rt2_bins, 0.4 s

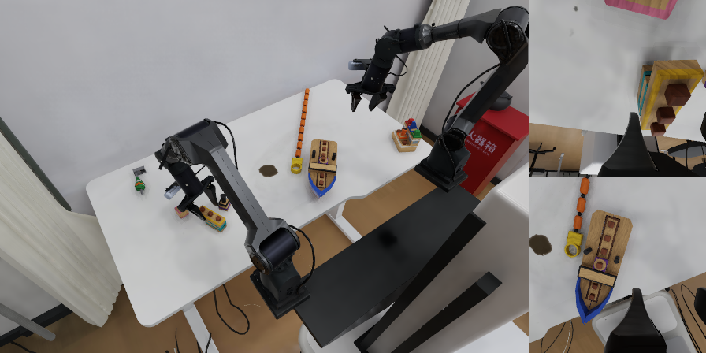R 253 -218 276, 11 3 -99, -47 -88 -8, 51. L 329 316 69, -46 -19 -87, 37 -93 0, 58. Camera -257 508 932, 53 -37 -77, -57 -82 0

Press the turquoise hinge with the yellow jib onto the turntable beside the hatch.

0 128 128 128 128 128 128 150 121 125 113 128 128 128 138
